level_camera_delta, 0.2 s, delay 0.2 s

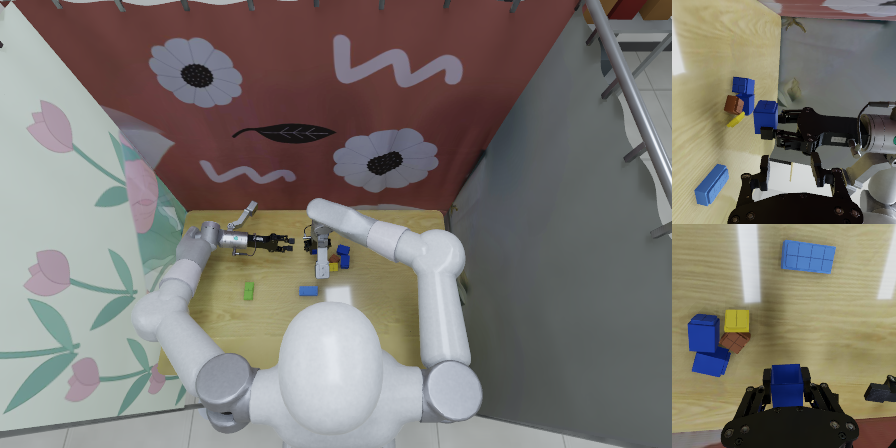R -75 1179 431, -12 99 -3, -98 -12 -13, 31. L -164 1136 435, 97 23 -2, 23 -97 12, 45. Camera 1288, -1 91 41, 100 1 0

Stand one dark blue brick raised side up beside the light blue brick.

R498473491501447512486 L522505499500500499501
